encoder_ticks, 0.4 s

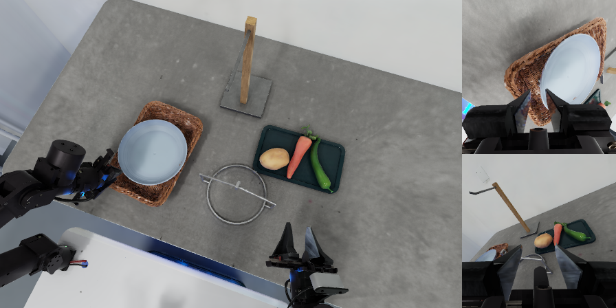R joints -7 19 13 -4 -22 24, 256 -263 182, 94 27 -19, 15 -87 -47, 55. L joints -14 63 43 -42 6 -77, 249 216 100, 40 -22 -89, 78 -43 45, 25. Camera 190 -126 805, 29 9 -95, 31 -95 0
1963,2268,2196,2007,1798,2322,55,1883,2768,2536,1570,2115,1170,25

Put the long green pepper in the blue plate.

1823,2815,2407,2059,1583,1910,47,1873,2831,2497,1683,2110,1160,0
